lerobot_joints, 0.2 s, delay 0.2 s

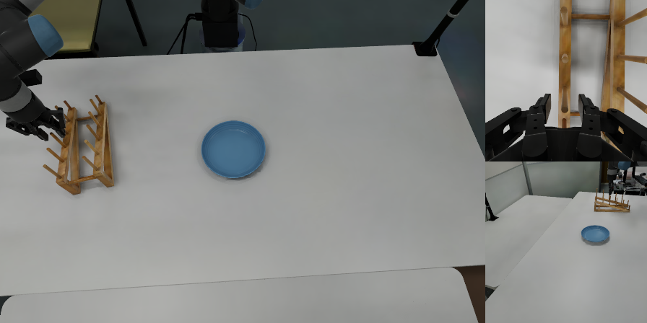R joints -223 -47 62 -106 -91 122, 658 -428 141, 0 -2 -100, -26 97 -2, 36. Camera 1078 87 864, -42 0 -91, 0 100 1
{"j1.pos": -222.6, "j2.pos": -46.8, "j3.pos": 61.5, "j4.pos": -105.6, "j5.pos": -90.8, "j6.pos": 122.5, "grip.pos": 42}

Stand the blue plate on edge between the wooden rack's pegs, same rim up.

{"j1.pos": -220.3, "j2.pos": -49.1, "j3.pos": 55.4, "j4.pos": -93.8, "j5.pos": -88.7, "j6.pos": 123.1, "grip.pos": 42}
